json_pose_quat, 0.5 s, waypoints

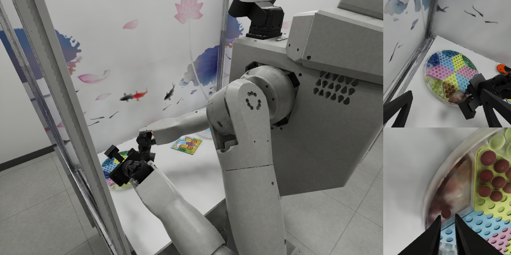R 494 264 30, 8 10 -99, 65 75 13, 18. L 386 403 230, 89 4 -46, 21 -92 34, 89. Camera -262 582 830, 63 -54 -56, -65 -76 0
{"right": {"position": [0.494, 0.264, 0.030], "rotation": [0.020, 0.349, 0.935, 0.062], "gripper": 0.018}, "left": {"position": [0.386, 0.403, 0.230], "rotation": [0.090, 0.835, 0.183, 0.511], "gripper": 0.089}}

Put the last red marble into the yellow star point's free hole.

{"right": {"position": [0.493, 0.264, 0.018], "rotation": [0.016, 0.341, 0.938, 0.063]}, "left": {"position": [0.386, 0.405, 0.231], "rotation": [0.087, 0.834, 0.184, 0.513], "gripper": 0.090}}
